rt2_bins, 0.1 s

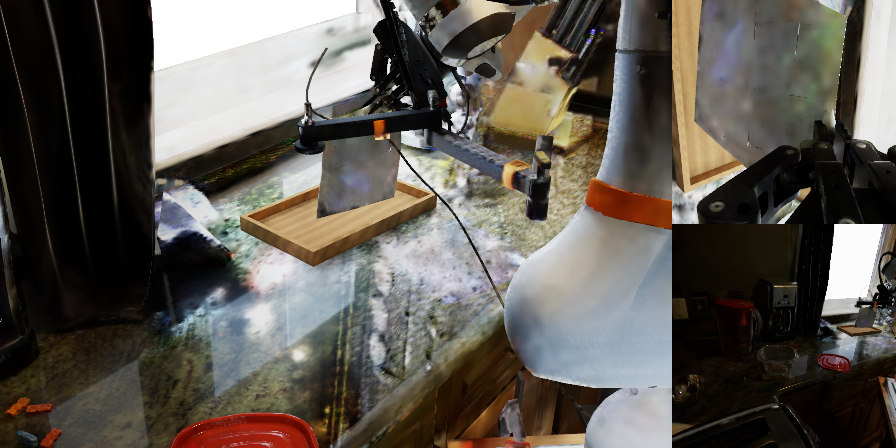R 700 158 202, 48 52 -70, 50 50 71, 9. Camera -516 288 615, 89 -5 -45, -6 -100 0

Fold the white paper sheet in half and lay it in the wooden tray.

0 133 134 126 128 128 128 255
